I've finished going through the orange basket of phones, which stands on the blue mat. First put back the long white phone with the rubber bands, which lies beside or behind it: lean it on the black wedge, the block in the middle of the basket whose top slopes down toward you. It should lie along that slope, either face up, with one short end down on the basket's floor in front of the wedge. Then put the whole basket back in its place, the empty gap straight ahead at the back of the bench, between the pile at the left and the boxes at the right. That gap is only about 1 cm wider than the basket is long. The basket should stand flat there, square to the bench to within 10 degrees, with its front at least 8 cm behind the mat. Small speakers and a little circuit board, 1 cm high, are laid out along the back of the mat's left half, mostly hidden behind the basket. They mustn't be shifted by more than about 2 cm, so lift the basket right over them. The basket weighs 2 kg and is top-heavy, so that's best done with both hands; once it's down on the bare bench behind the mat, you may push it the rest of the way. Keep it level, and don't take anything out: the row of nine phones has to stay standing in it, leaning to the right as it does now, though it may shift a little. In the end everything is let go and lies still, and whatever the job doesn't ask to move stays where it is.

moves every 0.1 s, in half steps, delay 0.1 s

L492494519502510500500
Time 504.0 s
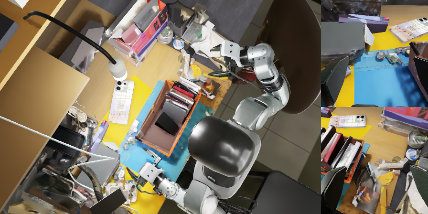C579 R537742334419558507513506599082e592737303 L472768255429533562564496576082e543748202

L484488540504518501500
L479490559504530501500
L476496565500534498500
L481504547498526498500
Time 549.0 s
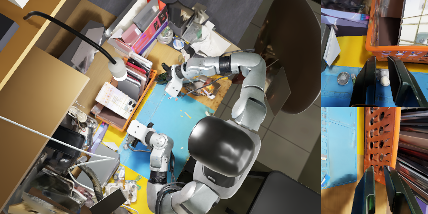C579 R490775327424564489437431535011e568726326 L464773282427557537545501589015e494751219

R509530504506502499500 L522526523500510498500e522516512
R503522507506502499500 L514516525503510496500e516512511
R499520508 L501506527505510497500
R490520512505500497500 L490502529504508499500
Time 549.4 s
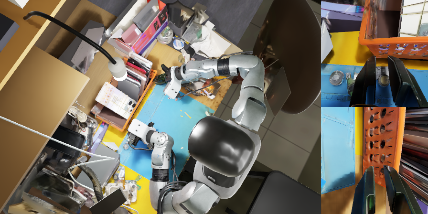C579 R488777328422562492440428534011e567728326 L464778283426557536546503589015e495752221

R484518517 L489498535507510497500
R479512525506504501500 L487498534507510497500
R488508522506504501500 L496498530507510497500
R490508521506504501500 L496500530505508497500
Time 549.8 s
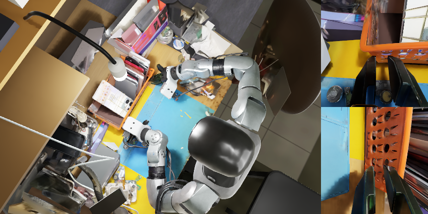C579 R484778329421561491440427533011e563731325 L459778285426557537547504588015e494752223

R485508524506504501500 L492498533507508497500
R479508527506504501500 L487498536507508497500
R485508524506504499500 L496496532507510497500
R488508522506504499500 L496498532507508497500
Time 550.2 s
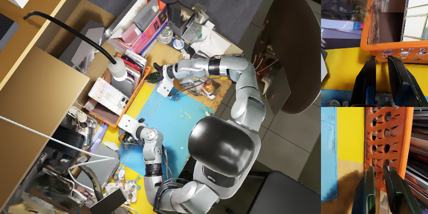C579 R480778331420559493442425532011e560732325 L455778287426556536547504588015e492751225

R488508522506504501500 L494498531507510497500
R483508525506504501500 L490496533507508497500
R485508524506504501500 L494494533507508497500
R490508522506504499500 L496496532507508497500
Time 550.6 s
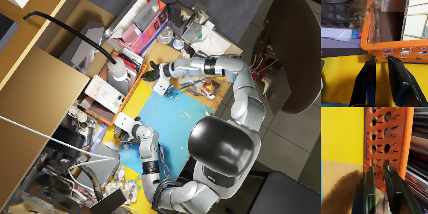C579 R477779332418558494444424531011e557733324 L451779289426556537547505588015e491750227

R492508521506504499500 L500496533507510497500
R492508521 L500496533509510498500
R492508521504504499500 L502494533509510498500
R494508521 L502494533509508498500
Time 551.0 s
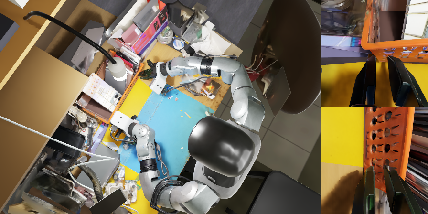C579 R474779334418556495445422531011e553733324 L448779291426556537547504588015e490749228

R496508520504502499500 L504492533506508499500
R499508518 L506492532506510499500
R499508516504504499500 L507492530506510499500
R499508516504504499500 L507492530506510499500
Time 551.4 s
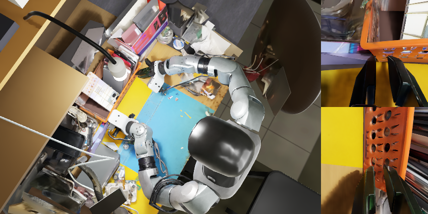C579 R472779335417555495446421530011e551733323 L446779292426556537547504588015e489748230

R499508516504504499500 L507492530506510499500
R499508516505504497500 L507492530508510500500
R499508516505504497500 L509492530509510498500
R499508516505504497500 L509492530509508498500
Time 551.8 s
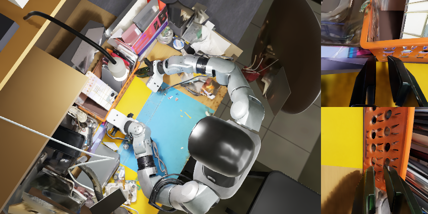C579 R470779336416554495447421530011e549734323 L445780293426556537548504588015e489747231

R499508516 L509492530506508499500
R499508516 L507492530506508499500
R499508516504504499500 L507492530506510499500
R501508516 L507492528506510499500
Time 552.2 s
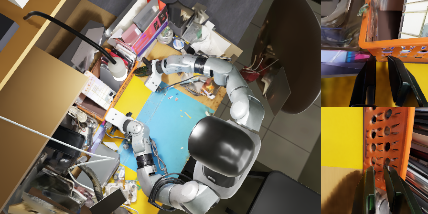C579 R469779337416554496448420530011e547733323 L444780294426556538548504588015e489747232

R501508516 L507492528506508499500
R499508516 L507490528506508499500
R501508514505502497500 L507492526506508499500
R506508513505502497500 L512492525506508499500
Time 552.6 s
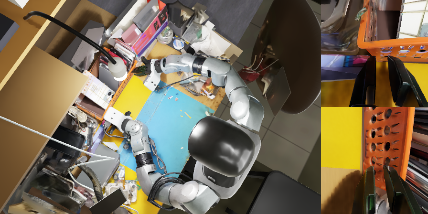C579 R468779338415553496448420530011e546734322 L443780295427556538548503588015e488747233

R506508511 L512492523506508499500
R506508509503504496500 L512492523506508501500
R508508512503504496500 L514492523506508501500
R506506509 L512492521506508499500
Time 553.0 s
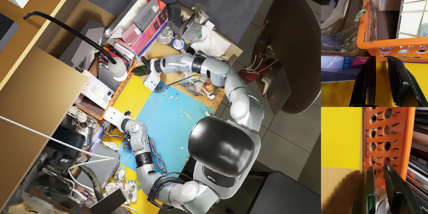C579 R468779338415553497449419529011e545733322 L443780295426556539548503588015e488747233

R507506507 L511494516504506499500
R505506505 L508496512
R505504505 L505498505
R504504503 L504500503
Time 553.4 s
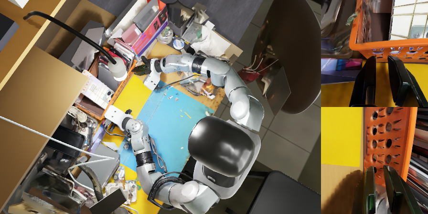C579 R468779339416553498448419529011e545733322 L444779297427555542550501586015e488747234

hold
hold
hold
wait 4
R510496492500498500519 L509498494498500500515
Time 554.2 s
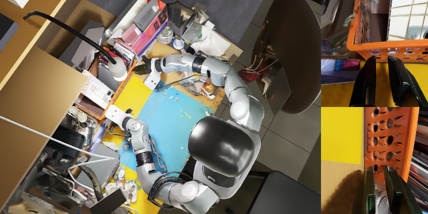C579 R468780340416554499448420529011e546733322 L444778298428555542551501586015e489747234

R517492487500498500519 L516494489498500500515
R516484479500498502510 L523492486500500500508
R510480471 L523492484
R511482476 L521492486
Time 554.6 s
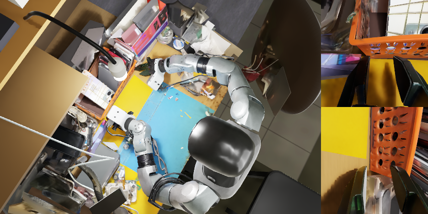C579 R472780339417555501447420528029e550733323 L446777296427554542551501586029e489747232

R508482477 L519492487
R508484481 L516496489
R508486481 L516496489
R507488485 L512498490
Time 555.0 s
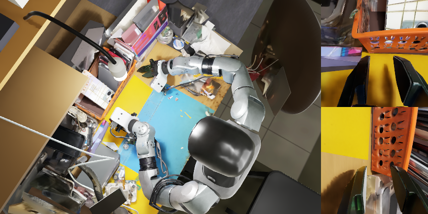C579 R475778337416555500448420528029e555733324 L450775295427554543551501586029e489748229

R505488485 L510498490
R505488487 L510500490
R505490487 L510500488
R504490489 L510500490
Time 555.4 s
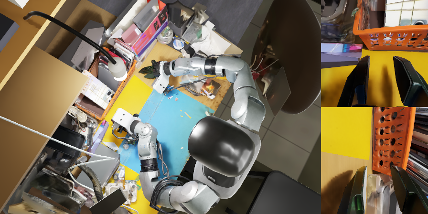C579 R477777336416555500448420528029e558732325 L451774294427554543551501586029e490748228

R504490489 L508500489
R504490489 L508502491
R504490489 L508502489
R504492489 L508502491
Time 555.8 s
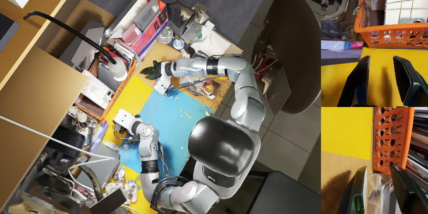C579 R478776335416554500448420528029e559732325 L453773293427554543551501586029e490749227

R504492489 L508502491
R504492489 L508502491
R504490491 L508502489
R504490491 L508502489
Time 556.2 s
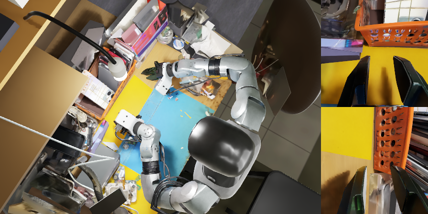C579 R479776334416555500448420528029e561732325 L454773292427554543551500586029e490749227

R504492489 L508502489
R504492489 L508502491
R504492491 L506504491
R501492492 L503504493
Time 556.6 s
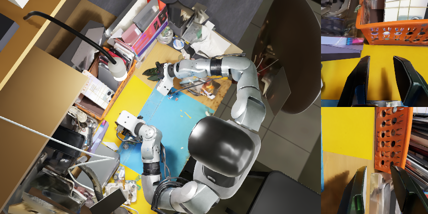C579 R480775333416555500448420528029e562731325 L455772291427554543551500586029e491749226

R499494494 L501506494
R497496493 L501506494
R499496496 L501506494
R499496496 L501506494
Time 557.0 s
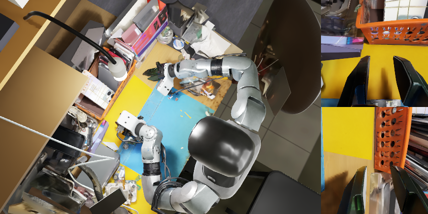C579 R480775333416554500448419528029e562731325 L456772291427554543551500586029e491749226

R499496494 L501504496
R499498496
R499498496
hold
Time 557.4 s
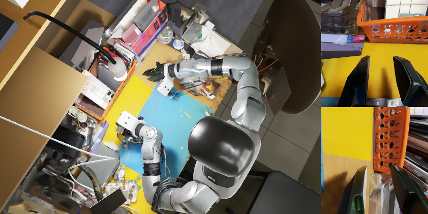C579 R480774333416554499448419529029e563731325 L456773291427554542551501586029e491749225

hold
hold
hold
hold
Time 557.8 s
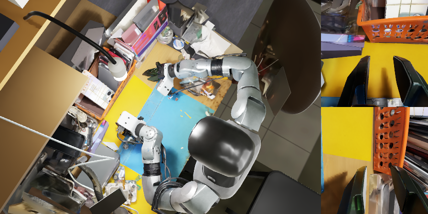C579 R480774333416554499448419529029e563731325 L456773291427554542551501586029e491749225

hold
hold
hold
hold
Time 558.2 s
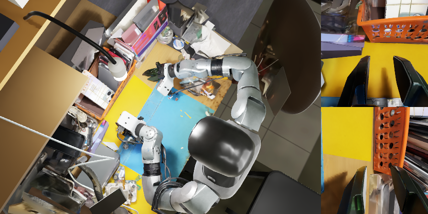C579 R480774332416554499448419529029e563731325 L456773291427554542551501586029e491749225

hold
hold
hold
hold
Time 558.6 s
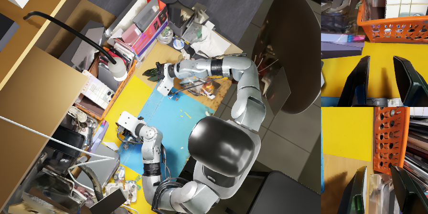C579 R480774332416554499448419529029e563731325 L456773291427554542551501586029e491749225

done
